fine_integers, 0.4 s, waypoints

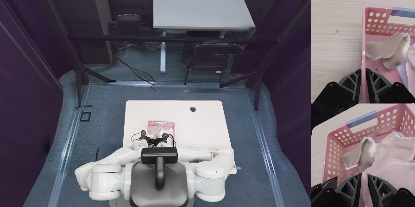R 342 -25 88, 62 11 -78, -22 -93 -31, 9. L 365 59 57, 57 -15 -81, -8 -99 13, 6. Camera -119 32 1367, 51 -3 -86, -1 -100 3
34210,-2477,8843,-27302,4570,-9165,898,36508,5868,5704,28559,-640,8994,579

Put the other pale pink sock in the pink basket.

34091,-2483,8724,-27309,4574,-9169,3026,36320,5916,5468,28656,-679,8926,2998
